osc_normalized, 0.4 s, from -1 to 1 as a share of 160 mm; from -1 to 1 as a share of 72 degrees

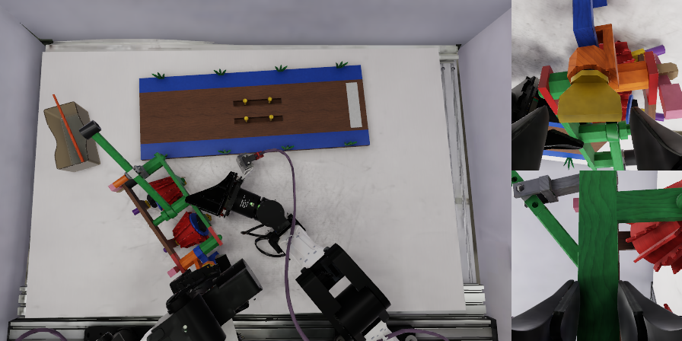R 344 130 101, 38 92 6, -6 9 -99, 28. L 195 90 165, 0 2 -100, -45 89 2, 57. Camera 310 -6 841, 13 -1 -99, 0 -100 1

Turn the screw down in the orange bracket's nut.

[0.000, 0.000, 0.000, 0.000, 0.000, 0.000, 0.99, -0.017, 0.008, 0.015, 0.010, -0.012, 0.286, -0.34]
